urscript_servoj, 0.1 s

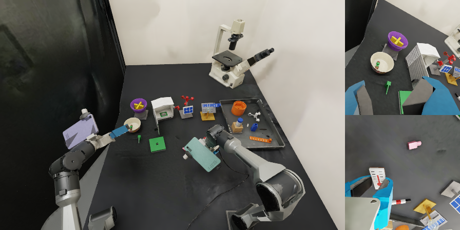R joints 28 86 -60 -11 55 40, 334 -199 53, 29 -10 -95, 77 61 17, 32. L joints 22 55 -61 -37 53 145, 331 259 268, 87 -16 -47, 9 -88 46, 126. Camera -112 -6 858, 66 1 -75, 1 -100 -1
servoj([0.4919, 1.4978, -1.0506, -0.1837, 0.9640, 0.7008]) # right
rq_move(201) # right
servoj([0.3925, 0.9684, -1.0563, -0.6516, 0.9299, 2.5277]) # left
rq_move(43) # left

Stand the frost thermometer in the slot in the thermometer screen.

servoj([0.4534, 1.4952, -1.0419, -0.0325, 0.8221, 0.7265]) # right
rq_move(219) # right
rq_move(41) # left
